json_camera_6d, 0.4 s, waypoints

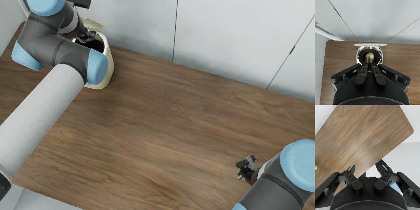R 217 200 763, -2 40 92, 49 80 -34, 85. L -234 -208 1060, 8 12 99, 96 25 -11, 1. Camera 1094, 0 -40 -92
{"right": {"position": [0.217, 0.200, 0.763], "rotation": [0.871, -0.443, 0.212, 0.491, 0.803, -0.337], "gripper": 0.085}, "left": {"position": [-0.234, -0.208, 1.060], "rotation": [0.263, -0.961, 0.091, 0.961, 0.253, -0.110], "gripper": 0.001}}

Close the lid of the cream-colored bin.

{"right": {"position": [0.217, 0.200, 0.763], "rotation": [0.871, -0.443, 0.212, 0.491, 0.803, -0.337], "gripper": 0.085}, "left": {"position": [-0.231, -0.229, 1.021], "rotation": [0.263, -0.961, 0.089, 0.961, 0.253, -0.110], "gripper": 0.000}}
